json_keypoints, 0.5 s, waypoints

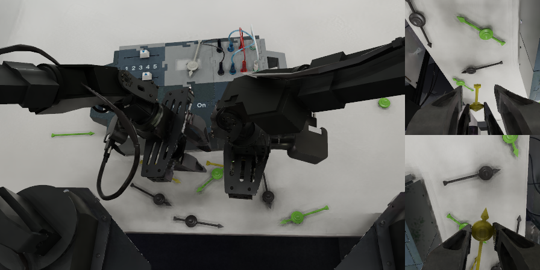R 119 -11 113, -1 -7 -100, -99 10 1, 20. L 135 62 120, -10 -48 -87, 98 -21 0, 34. Camera -105 6 706, 44 9 -90, 3 -100 -8
{"right": {"points": [121.0, -3.3, 232.2, 139.3, -13.3, 112.4, 99.3, -9.2, 112.7]}, "left": {"points": [146.6, 119.1, 225.0, 161.0, 56.3, 120.3, 108.4, 67.4, 120.3]}}

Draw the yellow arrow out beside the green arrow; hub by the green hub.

{"right": {"points": [121.0, -3.3, 232.2, 137.7, -13.2, 112.4, 101.0, -9.4, 112.6]}, "left": {"points": [140.5, 92.4, 214.9, 148.2, 30.8, 110.2, 108.1, 39.5, 110.1]}}
